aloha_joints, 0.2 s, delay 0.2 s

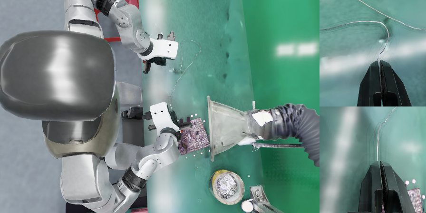R joints -14 -25 36 -33 -36 29 65, 191 11 26, 19 65 -73, 91 17 38, 1. L joints 15 72 0 -48 -96 47 42, 178 174 29, 48 -13 -87, -23 -97 1, 0. Camera 147 -83 741, 1 16 -99, 100 -5 0
[0.269, 1.252, 0.002, -0.836, -1.676, 0.816, 0.741, 0.00, -0.243, -0.439, 0.634, -0.580, -0.628, 0.512, 1.126, 0.01]

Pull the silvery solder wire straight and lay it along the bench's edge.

[0.454, 1.340, 0.190, -0.802, -1.441, 0.847, 0.360, 0.00, -0.139, -0.499, 0.603, -0.677, -0.627, 0.508, 1.124, 0.00]
